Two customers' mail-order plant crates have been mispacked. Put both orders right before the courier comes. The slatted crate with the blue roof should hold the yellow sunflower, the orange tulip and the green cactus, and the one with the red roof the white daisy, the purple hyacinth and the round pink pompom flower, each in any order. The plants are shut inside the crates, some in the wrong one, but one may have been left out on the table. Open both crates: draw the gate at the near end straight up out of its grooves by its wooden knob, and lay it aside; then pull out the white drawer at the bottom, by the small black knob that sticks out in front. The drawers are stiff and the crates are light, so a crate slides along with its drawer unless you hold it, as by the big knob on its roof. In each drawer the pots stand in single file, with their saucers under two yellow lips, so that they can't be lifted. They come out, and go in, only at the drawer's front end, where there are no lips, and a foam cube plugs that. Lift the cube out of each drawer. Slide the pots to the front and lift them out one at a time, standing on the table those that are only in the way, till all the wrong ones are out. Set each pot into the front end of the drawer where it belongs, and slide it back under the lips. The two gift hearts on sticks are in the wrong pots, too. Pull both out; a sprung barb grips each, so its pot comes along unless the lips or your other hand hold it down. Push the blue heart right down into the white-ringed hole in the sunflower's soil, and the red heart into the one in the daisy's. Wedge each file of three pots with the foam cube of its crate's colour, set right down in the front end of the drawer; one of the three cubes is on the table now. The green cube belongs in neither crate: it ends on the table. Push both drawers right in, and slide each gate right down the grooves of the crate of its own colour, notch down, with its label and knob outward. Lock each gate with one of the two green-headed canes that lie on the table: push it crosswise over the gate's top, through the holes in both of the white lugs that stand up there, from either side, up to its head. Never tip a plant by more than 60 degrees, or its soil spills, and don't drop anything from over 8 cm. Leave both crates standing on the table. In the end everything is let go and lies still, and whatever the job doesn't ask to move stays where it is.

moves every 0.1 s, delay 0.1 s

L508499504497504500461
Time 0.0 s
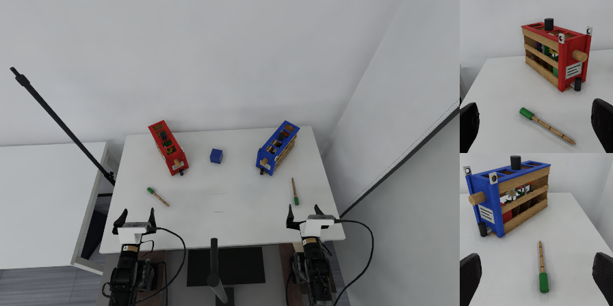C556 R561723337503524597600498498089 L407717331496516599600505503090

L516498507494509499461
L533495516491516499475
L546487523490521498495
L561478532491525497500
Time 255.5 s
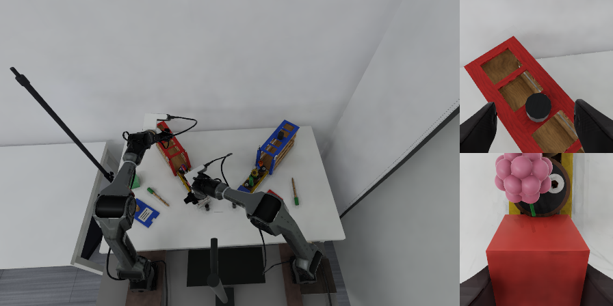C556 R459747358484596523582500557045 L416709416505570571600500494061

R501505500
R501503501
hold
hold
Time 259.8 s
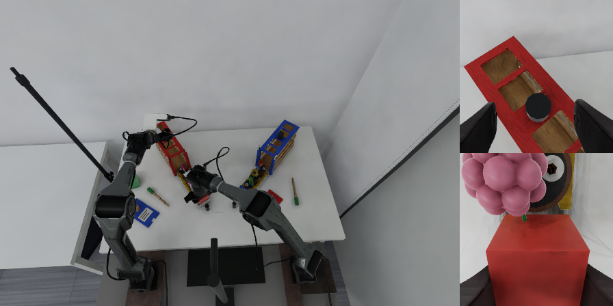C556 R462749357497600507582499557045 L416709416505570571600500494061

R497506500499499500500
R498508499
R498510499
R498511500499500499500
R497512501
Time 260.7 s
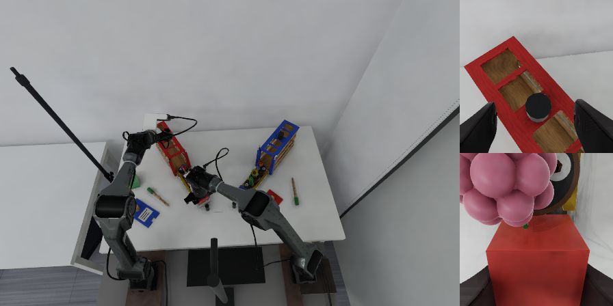C556 R462752356498600505582498557045 L416709416505570571600500494061

R497504502
R497504502
R498503501
R498502501
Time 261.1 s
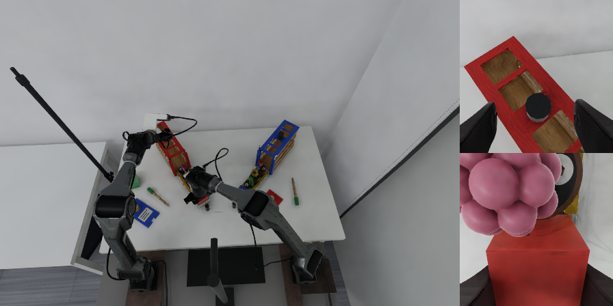C556 R461753357498600505582498557045 L416709416505570571600500494061

hold
hold
hold
hold
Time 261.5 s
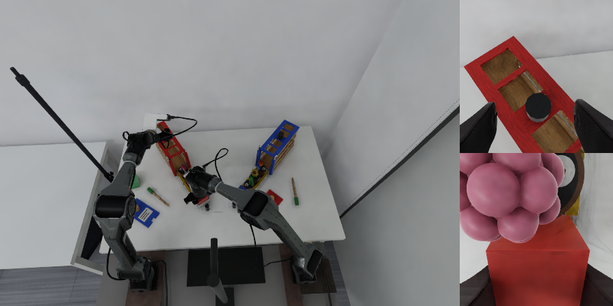C556 R461753357498600505582498557045 L416709416505570571600500494061

hold
R500500500500500500531
R500500500500500500531
R500500500500500500518
hold
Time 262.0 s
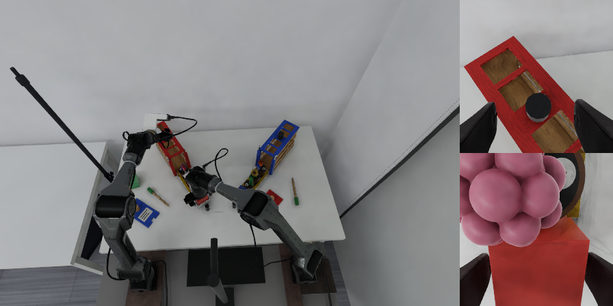C556 R461753357498600505582499557075 L416709416505570571600500494061

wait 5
R500490500501500501500 L501499497
R500481500502500503500 L503498494
R499471498504500505500 L503498495
R498463496505499507500 L503497497
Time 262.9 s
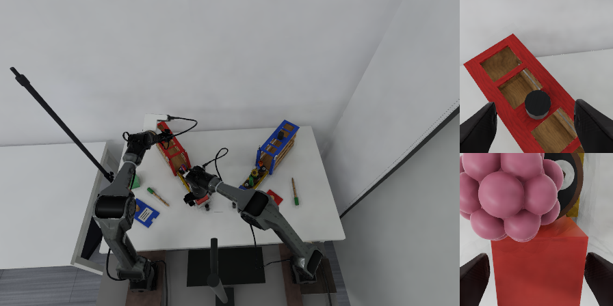C556 R461751357497600506582499557075 L416710415505570571600500494061

R490464490507496514500 L501498499
R481468483509493520500 L501498499
R476467474513491528500 L501498499
R474463468516490534500 L501498499
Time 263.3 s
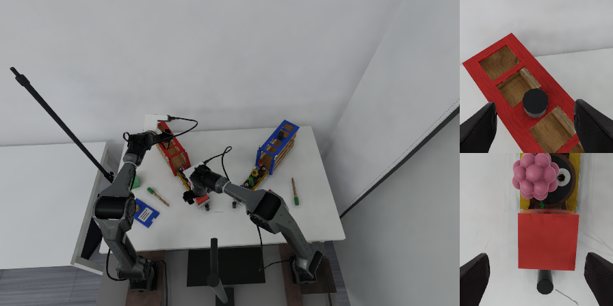C556 R459740354481597513580508560075 L416709415505570571600500494061

R482457466520491538500
R490453468523494540500
R508451473525498540500
R521450477527502539500
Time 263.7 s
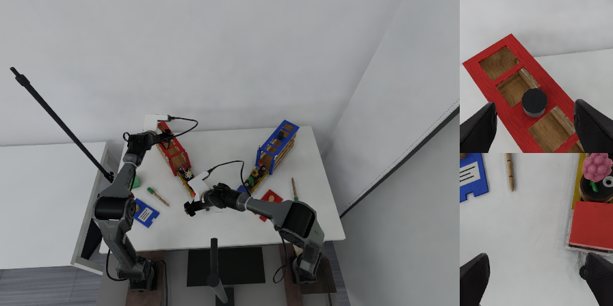C556 R457729341445580525568525569075 L417709415505570571600500494061

R535459484529506535500
R543468490530509532500
R542494501529511521500
R538516508528512512500
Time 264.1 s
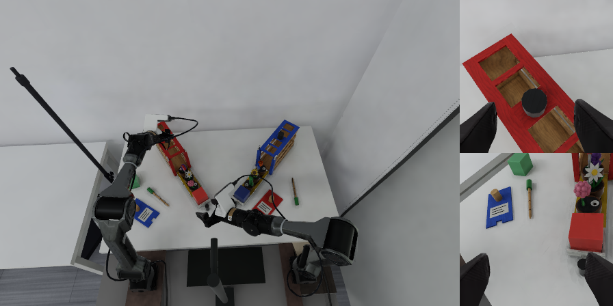C556 R470721334424548544561529573075 L417709415505570571600500494061

R520539513522509500500
R505555515518507491500
R494557513512503488500
R492552510510501488500
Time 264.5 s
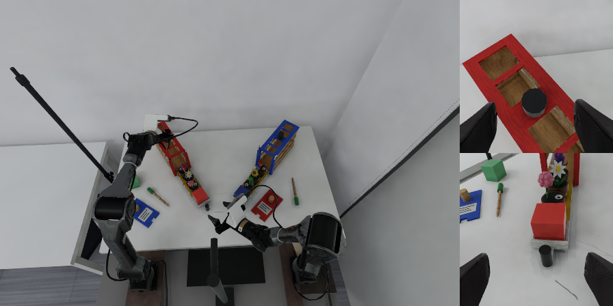C556 R478735337430540559568514571075 L417709415505570571600500494061

R493536507508500492500
R492523506508500496500
R493508506507500500500
R493500505507500502500
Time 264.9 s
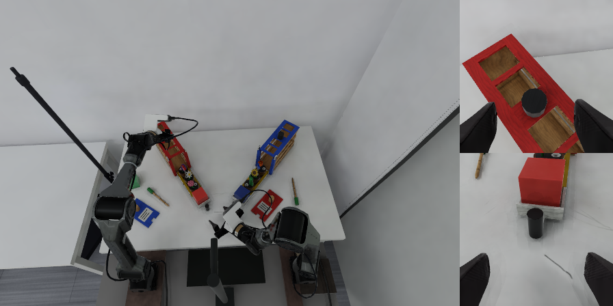C556 R478749338436547560570503572075 L417709415505570571600500494061

R494495505506500503500
R494494505506499503500
R494494504506499503500
R495494504506500503500
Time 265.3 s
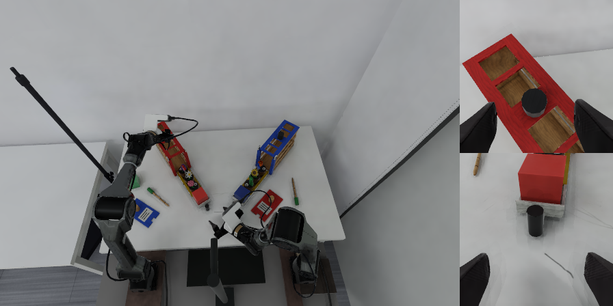C556 R478750338436547561570502572075 L417709415505570571600500494061

R495493504505499503500
R496494503504499502500
R497496502503500502500
R499498501
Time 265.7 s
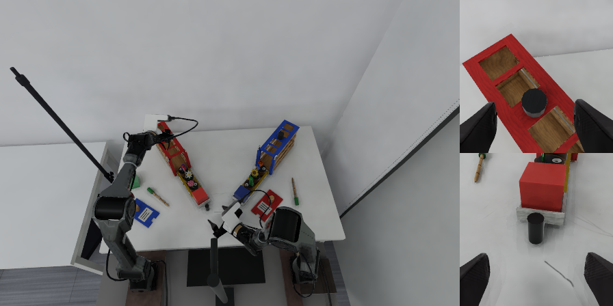C556 R477749339435543562570501572075 L417709415505570571600500494061

hold
hold
hold
hold
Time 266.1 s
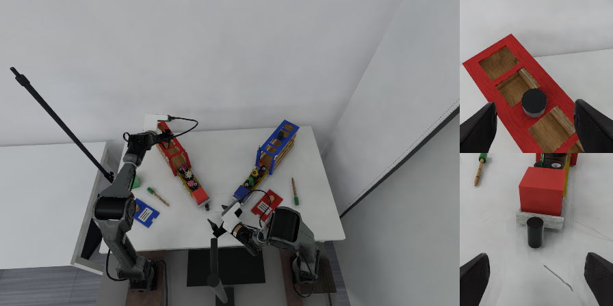C556 R476749340435542563570500572075 L417709415505570571600500494061

R496502505499500500470 L500509504
R492504510499500500470 L500517507
R484508518500500500482 L500524511
R479512523 L500530514
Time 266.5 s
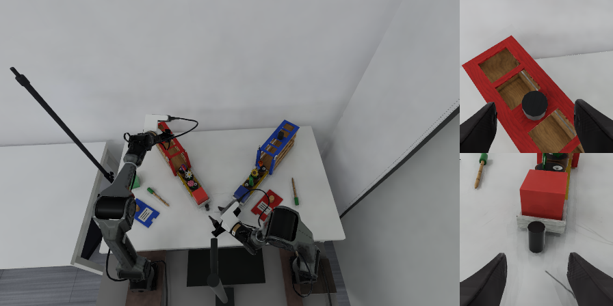C556 R474749341434541563569500572047 L417710416505569572600500494061

R479514523 L500529514
R482513521 L501525514
R486510516 L501516509
R489507513 L501507506
